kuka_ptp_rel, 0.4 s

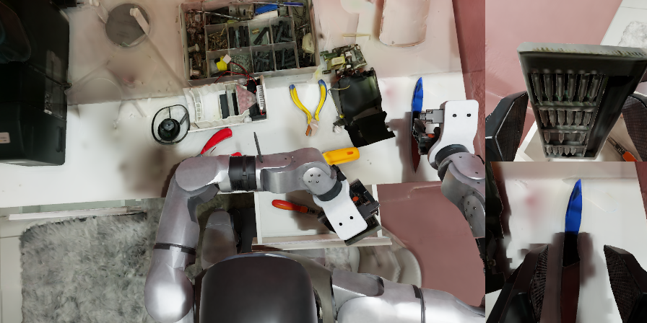R joints 66 -95 -68 -15 107 36 -14, 272 -332 69, 69 -12 -71, -7 -99 10, 41. L joints -87 5 -72 6 -32 11 -56, 91 -187 51, -58 -57 -58, -48 82 -31, 66. Camera 151 -6 703, 11 5 -99, -6 -100 -5

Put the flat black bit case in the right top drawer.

R: GRIP(40.2)
L: PTP_REL {A1 0.01, A2 -0.62, A3 -9.21, A4 -5.26, A5 13.33, A6 2.71, A7 10.65}
L: GRIP(25.9)
